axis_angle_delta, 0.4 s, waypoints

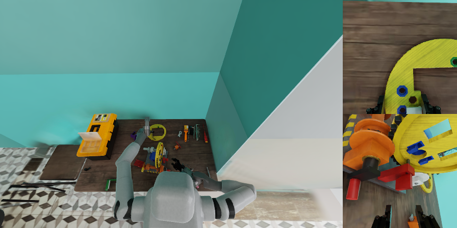R 343 -2 81, 65 62 -43, 58 -5 81, 40. L 680 243 15, 50 3 -87, 6 -100 0, 59. Camera -48 -1 1192, 64 1 -77, 0 -100 -1

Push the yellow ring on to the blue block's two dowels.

right position: 0.0 0.0 -0.1; rotation: -0.01 0.94 0.35 0.3; gripper: 3.9
left position: 0.0 0.2 -0.1; rotation: -0.33 -0.72 0.61 0.7; gripper: 1.7
